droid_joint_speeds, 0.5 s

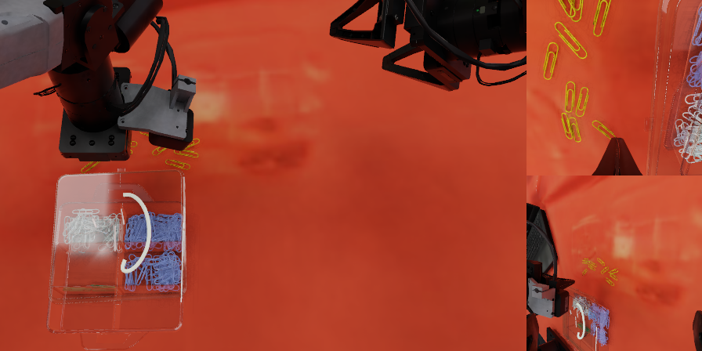R joints 9 94 74 -40 -43 22, 365 -138 191, 25 72 -64, 8 -68 -73, 97. L joints -29 110 82 -64 0 60, 302 146 70, -4 2 -100, -100 -2 4, 0. Camera 3 -8 712, 38 -3 -92, -1 -100 3

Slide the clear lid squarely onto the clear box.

[0.00, 0.00, 0.00, 0.00, 0.00, 0.00, 0.01, 0.01, -0.02, -0.04, 0.04, 0.01, -0.01, 1.00]
